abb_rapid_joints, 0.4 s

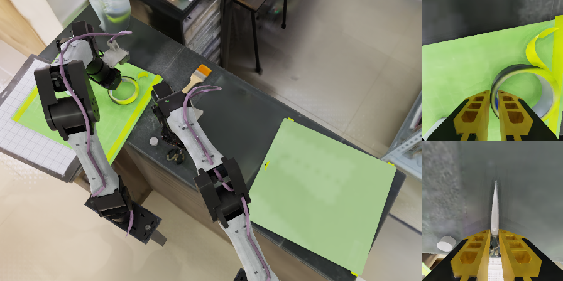R joints 59 150 135 -76 0 53, 257 196 19, 0 -2 -100, 11 -99 2, 13. L joints 44 119 82 -45 10 46, 317 494 32, 22 -3 -97, -5 -100 2, 11. Camera -19 -69 1009, 31 18 -93, 51 -86 0
T_ROB_R: MoveAbsJ [58.9,150.4,135.3,-76.0,0.2,52.8], vmax, fine, tool0;
T_ROB_R: g_MoveTo 12.7;
T_ROB_L: MoveAbsJ [43.9,118.6,81.8,-45.1,10.4,45.9], vmax, fine, tool0;
T_ROB_L: g_MoveTo 10.7;

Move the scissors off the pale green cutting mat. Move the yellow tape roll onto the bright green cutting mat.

T_ROB_R: MoveAbsJ [59.4,151.5,136.2,-75.3,-0.1,53.2], vmax, fine, tool0;
T_ROB_R: g_MoveTo 31.9;
T_ROB_L: MoveAbsJ [44.6,118.6,80.3,-41.9,12.0,47.0], vmax, fine, tool0;
T_ROB_L: g_MoveTo 28.2;
